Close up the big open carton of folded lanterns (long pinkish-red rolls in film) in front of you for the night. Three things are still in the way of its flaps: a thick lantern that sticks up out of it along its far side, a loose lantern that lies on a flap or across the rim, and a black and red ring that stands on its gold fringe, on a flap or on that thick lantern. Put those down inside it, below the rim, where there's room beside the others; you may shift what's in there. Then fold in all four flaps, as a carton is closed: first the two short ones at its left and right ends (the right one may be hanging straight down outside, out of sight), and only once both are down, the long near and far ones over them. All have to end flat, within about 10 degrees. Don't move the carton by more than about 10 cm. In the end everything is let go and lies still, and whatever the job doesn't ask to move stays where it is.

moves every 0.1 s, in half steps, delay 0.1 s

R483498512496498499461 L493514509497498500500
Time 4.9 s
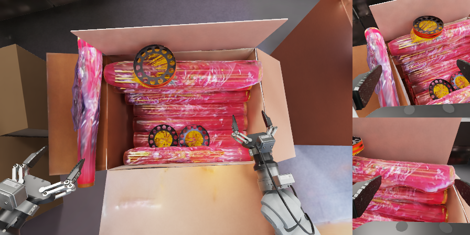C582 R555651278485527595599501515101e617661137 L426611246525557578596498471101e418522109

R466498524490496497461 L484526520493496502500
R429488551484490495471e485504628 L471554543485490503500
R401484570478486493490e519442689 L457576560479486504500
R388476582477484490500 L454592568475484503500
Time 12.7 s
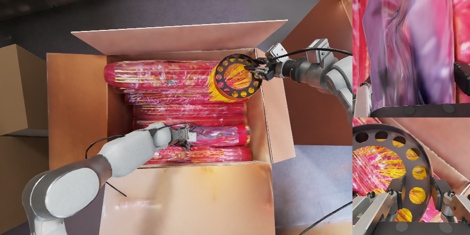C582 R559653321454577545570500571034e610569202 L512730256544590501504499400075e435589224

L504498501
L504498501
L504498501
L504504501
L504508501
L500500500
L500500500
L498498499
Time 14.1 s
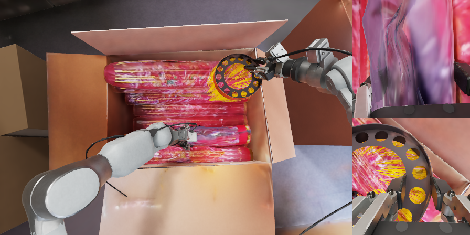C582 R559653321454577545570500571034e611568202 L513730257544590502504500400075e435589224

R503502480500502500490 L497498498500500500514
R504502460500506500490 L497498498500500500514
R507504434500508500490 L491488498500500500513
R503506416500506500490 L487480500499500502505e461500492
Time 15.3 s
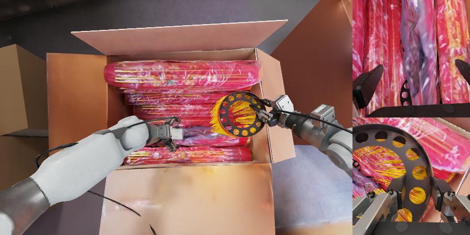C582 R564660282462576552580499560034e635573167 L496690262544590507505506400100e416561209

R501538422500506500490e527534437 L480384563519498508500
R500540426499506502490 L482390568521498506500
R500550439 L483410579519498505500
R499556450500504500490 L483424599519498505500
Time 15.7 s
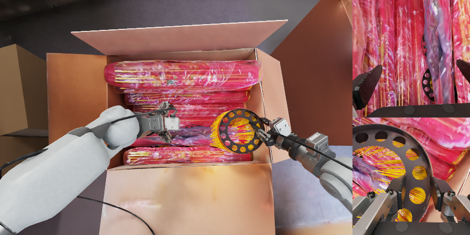C582 R565667270464576554583500556034e640579157 L493671273540590518505517402100e417550203

R501568467 L483450617519498505500
R497578475 L487466628520498503500e544508528
R503586487 L487484635517496504500e550524540
R505590494 L481490636518496507500
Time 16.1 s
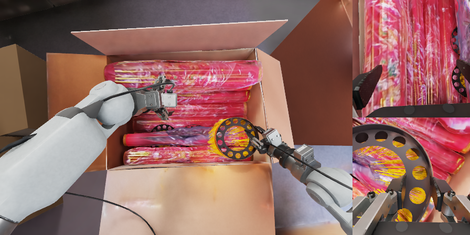C582 R565679265464575555584500555034e641583156 L491661296538588530505530405100e422550205

R507584495 L481490636519496505500
R507576495 L486490630519498505500
R505558497 L487494620516498505500
R504546498 L490498612515496504500
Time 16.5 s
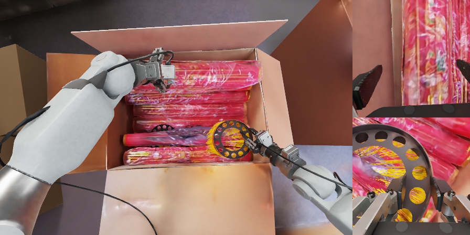C582 R565695264464576554584500555034e638582166 L488658324534584543505544410100e432559214

R503526500 L489500607513496503500
R502510501e502510501 L491502601512498504500
Re504510495 L492502581510498503500
L494500562509498502500e521560522
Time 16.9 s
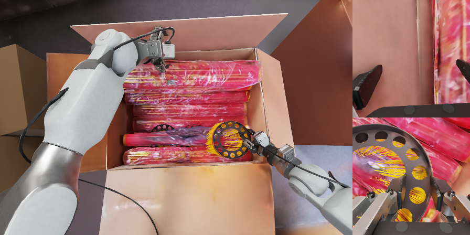C582 R565698264464576554584500555034e638583168 L487658343532581550505551414100e440570221

L496502527e504538511
L506502502497498498500
L524514457481504495500
L540526427468508495500
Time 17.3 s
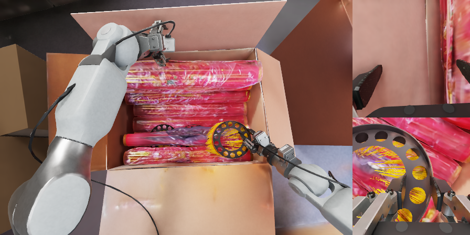C582 R565698264465576554584500555034e638584168 L487659345532582548505550413100e442576223

L554532410463512496500
L556532407463512496500
L538522433473508496500
L525514459484504498500
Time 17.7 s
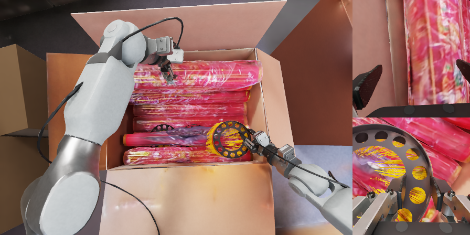C582 R565698264465576554584500555034e638584168 L497665325537590522498524403100e445578223

L511508483493500499500
L506504492e496510502
L504502498e496510502
L506500499
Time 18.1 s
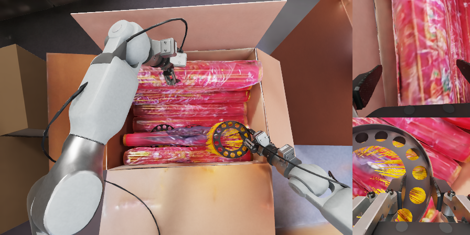C582 R565698264465576554584499555034e638584168 L498666324537591519498522402100e446579224

hold
hold
L498504499
hold
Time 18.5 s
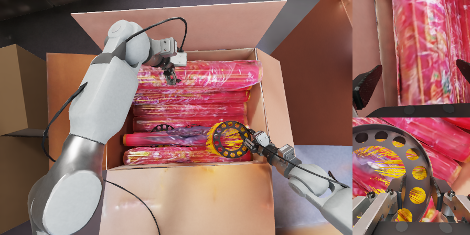C582 R565698264465576554584499555034e638584168 L498666323538591519498521402100e445580224

hold
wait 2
R500506500
R500510500
R500514500
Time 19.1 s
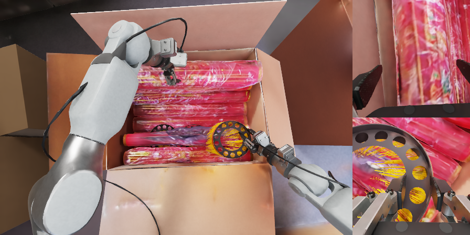C582 R566699264465576554584500555034e638584168 L498666323538591519498521402100e445580224

R500514500
R500514500
R497514500
R497512500
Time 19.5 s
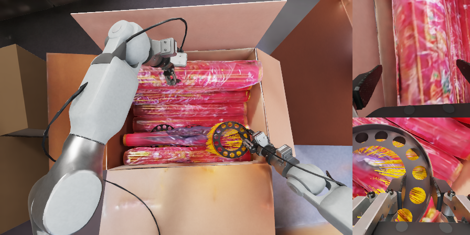C582 R566702264465576554584499555034e637584171 L498666323538591519498521402100e445580224

R498514499
R500514500
R500518497
R500500500
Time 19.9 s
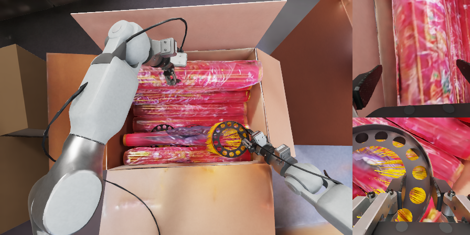C582 R565704265465576555584499555034e637585172 L498666323538591519498521402100e445580224

R500500500
hold
R500506497
R501504496
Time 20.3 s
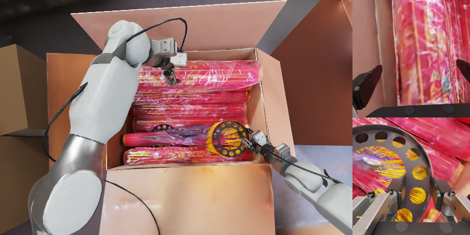C582 R565704265465576555584499555034e636585173 L498666323538591519498521402100e445580224

R501504496
R501504496500500500524 L499506502
R501504496500500500524 L500510503
R501506496500500500522 L500512503
R498500499502500501507 L503512502
L503514502
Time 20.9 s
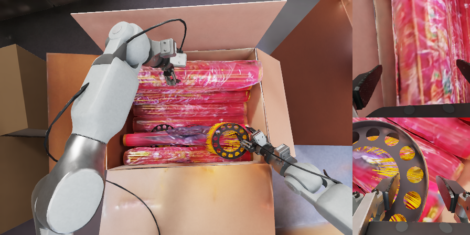C582 R566704265465576555584499555057e636585173 L498668324538591519499521402100e446581224

L503514502
L503508502
L502508504e498520503
L502510504e498524503
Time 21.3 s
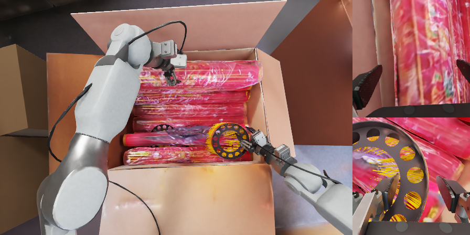C582 R566704265465575555584499555057e636585172 L498670324536591519497522402100e446584225

L507512501
L502508501
L499508504
L499508507
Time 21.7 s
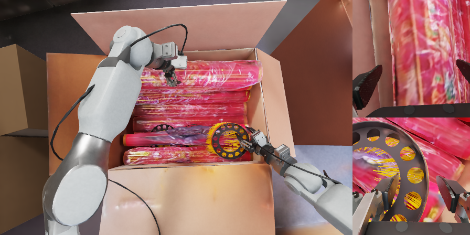C582 R565704265465575555584499555057e636585172 L498672324537591519498521402100e446586225

L503512505
L503510502
L503510502e509522502
L502510504e509524502
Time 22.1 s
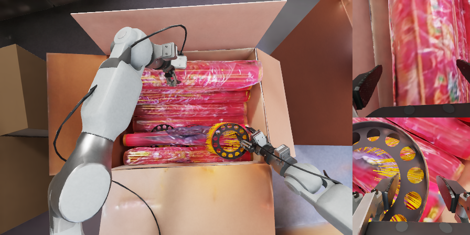C582 R565704265465575555584499555057e636585172 L498675325537591519498521402100e447589225

L508510503
L503506502
L503508502
L503510505e519522502
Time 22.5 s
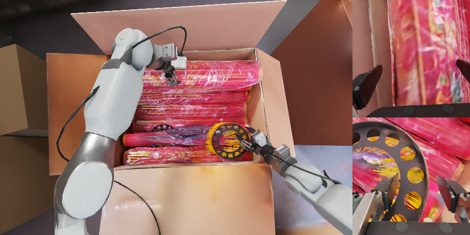C582 R565704265465575555584499555057e636585172 L498676326537591519498521402100e447592225

L503514505e522528502
L505508504
L503506502
L502508501e512516502
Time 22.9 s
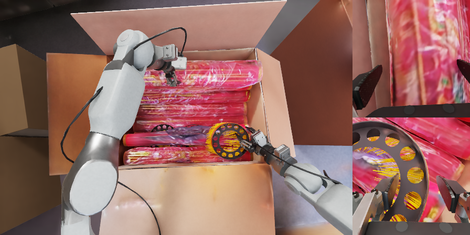C582 R565704265465575555584499555057e636585172 L498678326537591519498521402100e449595226

L500514503e513520500
L503510502e513518500
L502508501e513516500
L504508501e513514500
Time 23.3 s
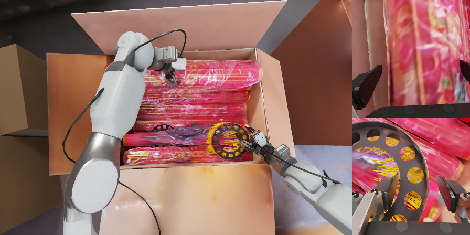C582 R565704265465575555584499555057e636585172 L498680326537591519498521402100e449596226

L503512500e513516500
L502510501e513514500
L503510500e513516500
L502512501e513516500
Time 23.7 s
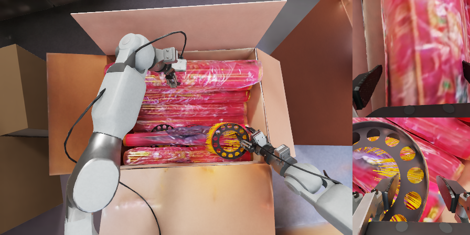C582 R565704265465575555584499555057e636585172 L498682326537591519498521402100e449597226

L504512501e514516501
L502506501498502499460e513512500
L502502501500502500460e513508500
L502502501500500500460e500500500
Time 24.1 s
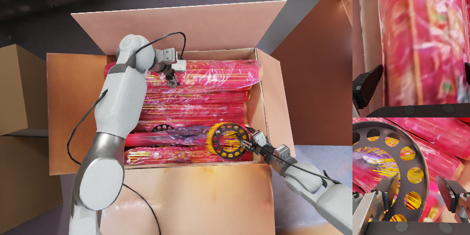C582 R566704265465575555584499555057e636585172 L498684326538591518498520402098e451600226

L503502500500500500460
L503502500500500500460
hold
hold
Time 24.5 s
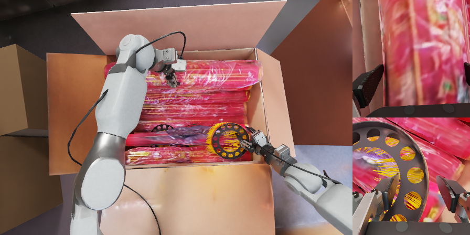C582 R566704265465575555584499555057e637585171 L498684327538591518498520402096e450599226

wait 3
R503480492 L502482491
R510460485 L504464483
R518420471 L506460451
R528390458 L510460433503500500490
R544386451508504506460 L512476402501500498490
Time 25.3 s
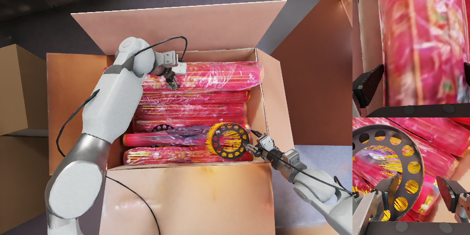C582 R571693257466577553583499555057e640594149 L497680319536591520500521402096e437588223

R555394450517508511460 L523490385500500497490
R577406441520512513460e442636293 L522500379
R597414436521514512472e441532330 L521502387498500499490
R604452427518512507484 L517516408
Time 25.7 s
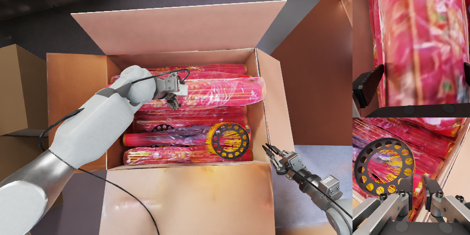C582 R582676247463569562586499552009e636620112 L499682300536591520502521402096e422579218

R608476422515512507500 L515532427500500497490
R608502422515510507500e436474391 L511560455
R615522423515512507500e443466411 L505582471e508522509
R608552425512512507500 L502596488e525532517
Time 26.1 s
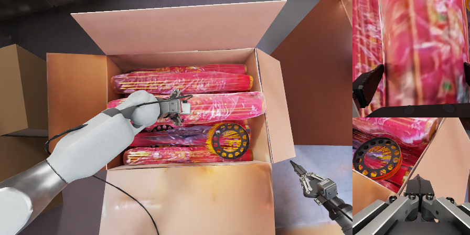C582 R605673230464556574589498546000e622620086 L502694287537591520504520402096e417581217

R598564438514512508500 L497602498
R567590461513512510500 L496588505
R551608481514512508500e497532508 L497574508
R523626503514510508500e509546530 L501550511
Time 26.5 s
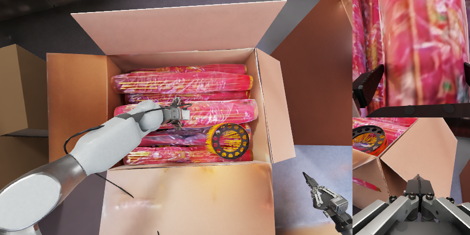C582 R619688222467545583592497539000e616624081 L502713286537591519503520402096e421590219

R514642511513510510500 L500538510
R502638517513508510500 L500516510
R506630518513510510500 L501500508
R507592513508508506500 L503490510
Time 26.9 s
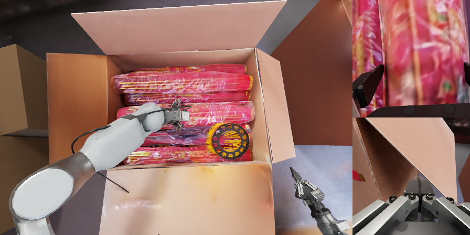C582 R620710224469536588594499534000e616635087 L501719286537591519503519402096e422594220

R505564509503506505500e495542529 L501490511
R507524508e502516517 L501490511
R503510502 L503490510
R503498502 L502492507
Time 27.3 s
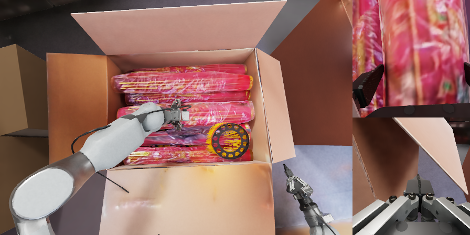C582 R620721225471532590595501531000e614644092 L501719286537591519503520402096e422594220

R502498504 L502492507
R503498502 L502494504
R503498502 L503496502
hold
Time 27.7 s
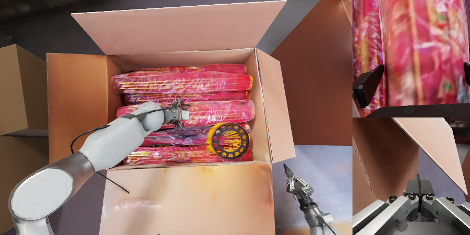C582 R621721226471532590595501530000e614644092 L501718287537591520503520402096e422594220

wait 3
L500506500
L500510500
L498514499
L498516499
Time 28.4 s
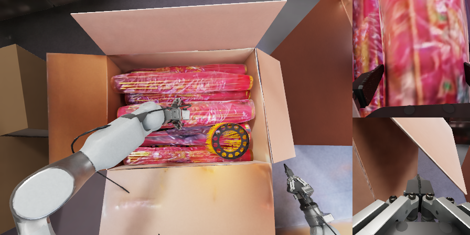C582 R621721226471532590595501530000e614644092 L502718287537591520503520402096e423594221

L498518499
L498518499
L497518498
L496518499
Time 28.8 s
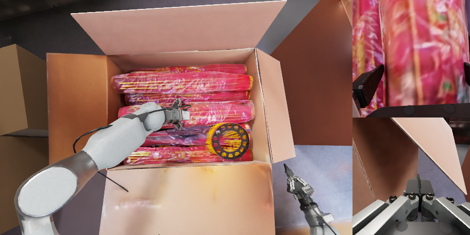C582 R621721226471532590595501530000e614644092 L502721287537591520503520402096e423596221

L496520499
L495524496
L500500500
L500500500500500500490
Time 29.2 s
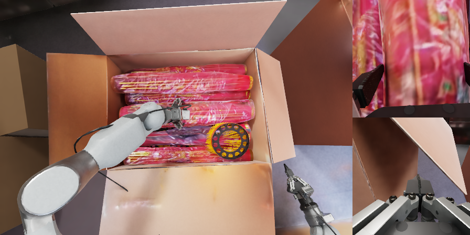C582 R621721226471532590595501530000e614644092 L502721288538590520503521402096e424597221

hold
L498506499
L497504498
L497504498
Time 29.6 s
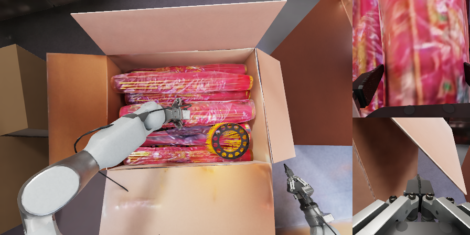C582 R621721226471532590595501530000e614644093 L503721288538590520503521402096e424597221

R495504522 L497504498500500500514
R490508541 L497504498500500500505
R493502553501498498500 L491492495500500500505
R500498554 L485478493
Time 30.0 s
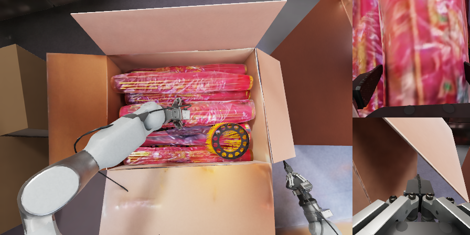C582 R620721232471532590595500531000e615646096 L502721288538590520503521402100e422595220

R527466537509494502500 L470436486
R544438515515488504500 L456402478
R565406508521486506500 L447380470
R567386510524482509500 L446380462
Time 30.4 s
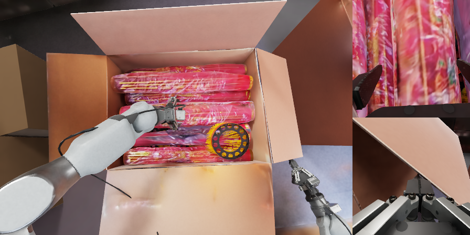C582 R624713236463524590593501538000e618646101 L496707286538590521503521402100e414586216

R551376507518480507500 L440398444501494496460e424414432
R538372507509482502500 L431416432504488488460e406432412
R509368505504480498500 L418442407505484484460
R486366502501478498500 L415454394507482478460
